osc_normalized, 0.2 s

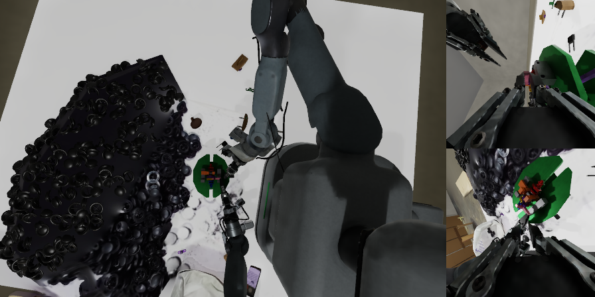R 230 -82 249, 33 55 -77, -39 -66 -64, 18. L 251 -56 195, 41 -91 1, 1 -1 -100, 11. Camera 246 -89 1187, 2 -12 -99, -99 -16 0

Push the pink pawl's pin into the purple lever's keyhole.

[0.000, 0.000, 0.000, 0.000, 0.000, 0.000, 0.65, 0.002, -0.002, 0.012, 0.001, 0.068, 0.001, 1.00]
